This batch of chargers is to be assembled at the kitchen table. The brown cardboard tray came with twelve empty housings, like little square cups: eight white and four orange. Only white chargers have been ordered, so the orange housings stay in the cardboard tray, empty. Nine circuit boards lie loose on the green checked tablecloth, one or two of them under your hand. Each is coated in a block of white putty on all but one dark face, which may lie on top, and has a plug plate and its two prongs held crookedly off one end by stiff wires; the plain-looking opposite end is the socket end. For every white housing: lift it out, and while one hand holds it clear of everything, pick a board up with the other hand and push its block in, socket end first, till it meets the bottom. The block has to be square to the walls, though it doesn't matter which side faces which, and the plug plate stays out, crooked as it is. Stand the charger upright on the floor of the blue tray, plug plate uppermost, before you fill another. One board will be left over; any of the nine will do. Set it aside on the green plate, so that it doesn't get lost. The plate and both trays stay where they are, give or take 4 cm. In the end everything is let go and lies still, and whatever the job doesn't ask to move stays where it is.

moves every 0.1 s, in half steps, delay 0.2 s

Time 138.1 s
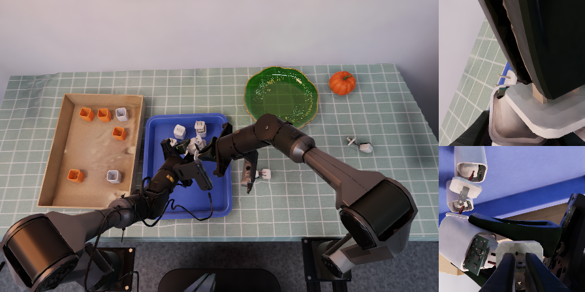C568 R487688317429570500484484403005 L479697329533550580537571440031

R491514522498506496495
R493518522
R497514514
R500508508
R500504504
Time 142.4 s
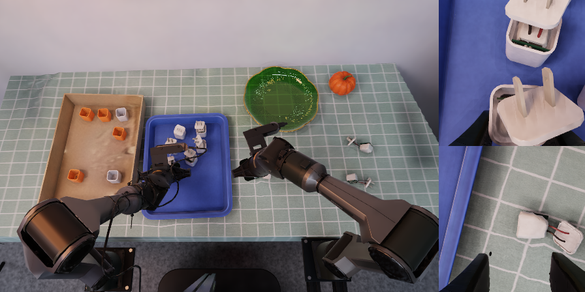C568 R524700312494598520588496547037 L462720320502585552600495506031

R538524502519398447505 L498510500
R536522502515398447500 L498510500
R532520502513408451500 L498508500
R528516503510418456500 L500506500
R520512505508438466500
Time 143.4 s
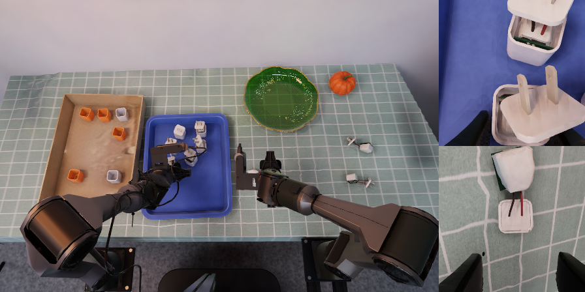C568 R536707310515592537496463593043 L461721320501586551600495506051

R500500506
R500498506
R500500506
hold
hold
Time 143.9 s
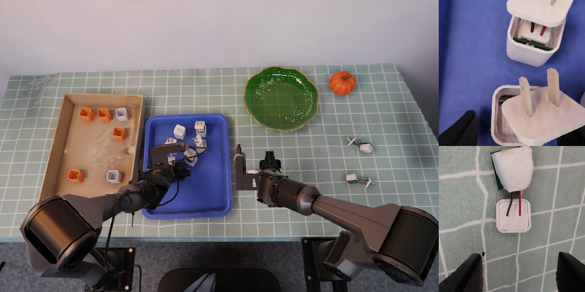C568 R536707310515591538494463593043 L461721320501586551600494506051

hold
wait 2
L499484488502500498500
L499466478506502496500
L495444474514504495500
L491430472520504493500
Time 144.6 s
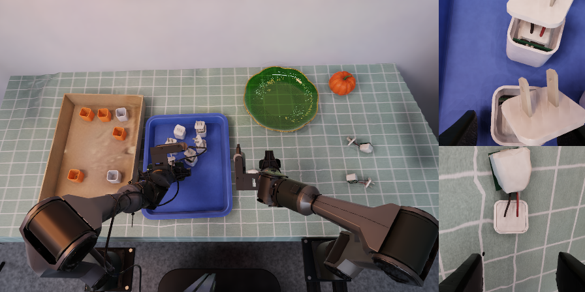C568 R535707310515591538494462592043 L462718319504585553600492506051

L474418493526500491500
L457414514531498488500
L425424550529490487500
L402438579523484485500
L393464597507486490500
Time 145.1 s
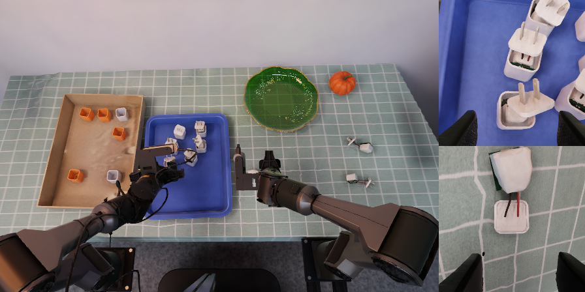C568 R535707310515591538494462592043 L456703321509574567599484505051

L392480605494488494500
L394500613484496503494
L409514601480500505494
L432518571480502509500
L439526559477502513500
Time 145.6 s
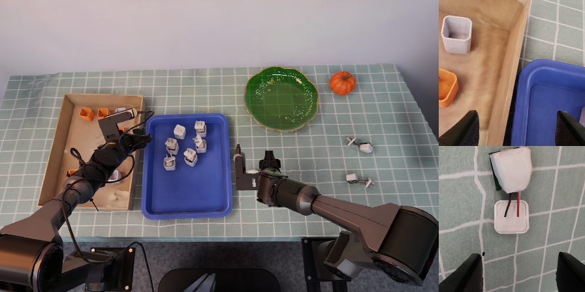C568 R535707310515591538494462592043 L434701344506576565597479515046

L433534563475502517500
L443536553479502515500
L460534538485500511500
L481520519494500506500
L491508510
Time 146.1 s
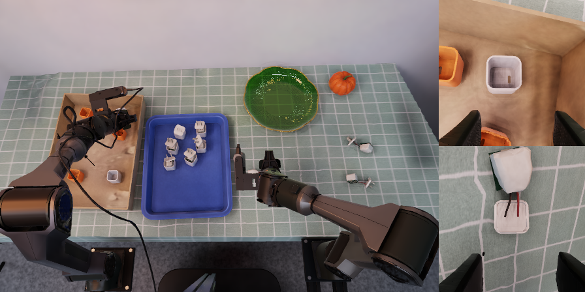C568 R535707310515591538494462592043 L422708355500586552598491515046

L498498506
L500494506
L500494506
L500494506
L500496504
L500496502
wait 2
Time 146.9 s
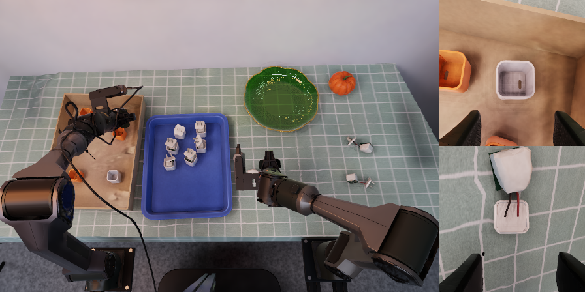C568 R535707311515591538493463593043 L421710356499586550599492515044

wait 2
R498522504498502500500 L499516514500498502494
R496544508496502498500 L497534526500496502494
R499560516 L496550534
R509564520 L496556532
R513554521 L499548526
R513542517 L501536522
R509524511 L503528514
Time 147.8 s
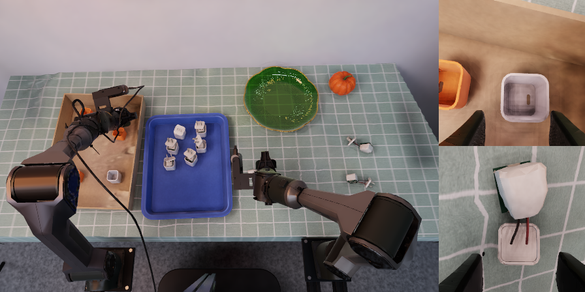C568 R535718313516592536492464593043 L419718361497586550598493517041

R508512504 L504512508
R506504500 L504502506
R508504498 L504500504
R508502498 L504500504
R506502498 L504500504
